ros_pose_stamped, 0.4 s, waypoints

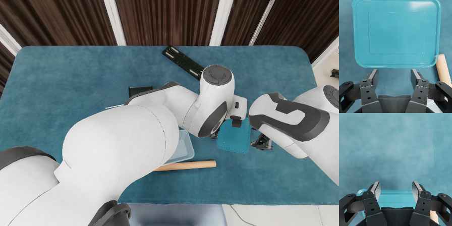R 461 -333 104, 5 21 -98, -97 24 0, 53. L 499 -195 100, -4 -17 -99, -97 24 0, 53. Camera 212 -21 868, 41 -1 -91, -2 -100 0
right_pose: {position: {x: 0.4612, y: -0.3329, z: 0.1045}, orientation: {x: -0.612, y: 0.783, z: 0.065, w: 0.085}}
right_gripper: {position: 0.0533}
left_pose: {position: {x: 0.4988, y: -0.1946, z: 0.1003}, orientation: {x: 0.615, y: -0.783, z: 0.055, w: 0.066}}
left_gripper: {position: 0.0534}

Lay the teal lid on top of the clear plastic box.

right_pose: {position: {x: 0.4441, y: -0.2647, z: 0.1163}, orientation: {x: -0.609, y: 0.787, z: 0.064, w: 0.083}}
right_gripper: {position: 0.0535}
left_pose: {position: {x: 0.4726, y: -0.1436, z: 0.1175}, orientation: {x: 0.608, y: -0.787, z: 0.061, w: 0.083}}
left_gripper: {position: 0.0535}
